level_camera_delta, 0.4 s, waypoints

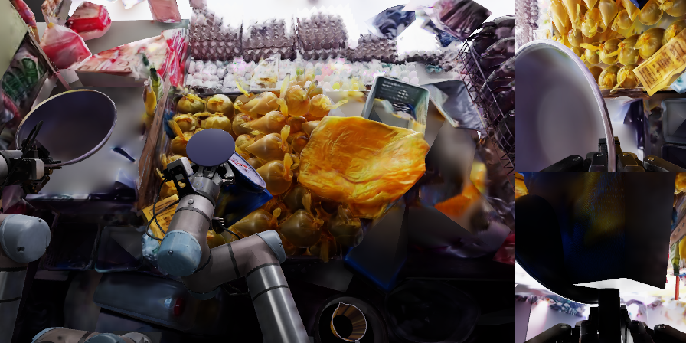R -142 678 448, 9 35 93, -100 0 9, 24. L -547 664 431, 5 82 57, -6 57 -82, 8. Camera 1075, -4 86 51, 100 5 0

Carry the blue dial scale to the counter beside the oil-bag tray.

R537496487500513500476 L510502506500513500492
